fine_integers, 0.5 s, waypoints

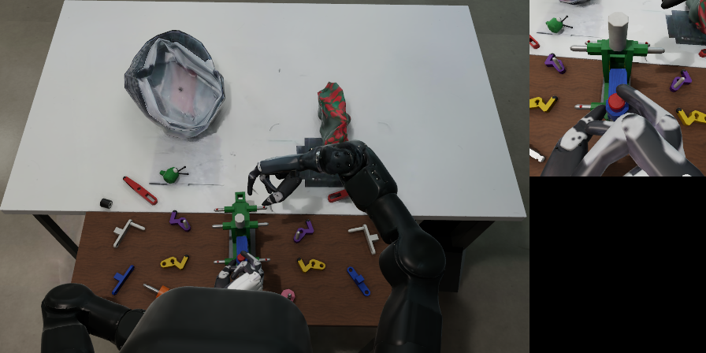R 485 -8 186, -74 62 -26, 65 76 0, 33, tips -75 87 152, -81 139 161, -83 101 130, -110 121 131, -96 103 84. L 361 18 139, 73 7 -68, 12 -99 2, 22, tips 65 98 154, 69 143 159, 74 111 130, 101 133 132, 88 112 84. Camera 28 -40 1102, 49 2 -87, 5 -100 1
48451,-777,18623,-6407,-17517,-4903,3250,-7463,8704,15196,-8082,13910,16134,-8276,10146,12962,-11026,12082,13079,-9645,10328,8438,36066,1751,13922,-28500,-1802,-12369,2241,6515,9784,15415,6894,14324,15892,7376,11088,13001,10117,13269,13219,8835,11167,8361

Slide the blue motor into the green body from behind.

48454,-794,18607,-6393,-17520,-4903,3895,-7458,8769,15179,-8074,13823,16119,-8277,10147,12963,-11026,12081,13079,-9645,10329,8438,36031,2038,13095,-28363,-1819,-12235,0,6515,9782,15416,6893,14314,15890,7375,11086,12999,10117,13268,13219,8835,11167,8361
